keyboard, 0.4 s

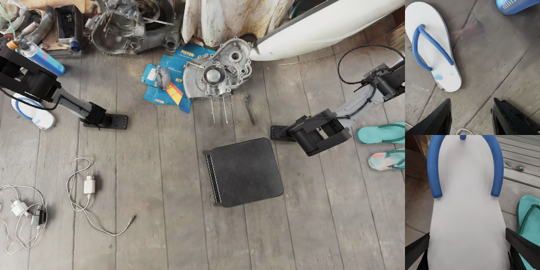R 696 673 335, 75 56 36, 47 -6 -88, 75. L -706 699 344, -7 100 0, 82 6 57, 45. Camera 890, 0 98 19, 100 0 0

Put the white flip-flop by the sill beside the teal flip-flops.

R> d30 f50 s7 e7 j2 x40 L> a45 f21 s18 k1 l3
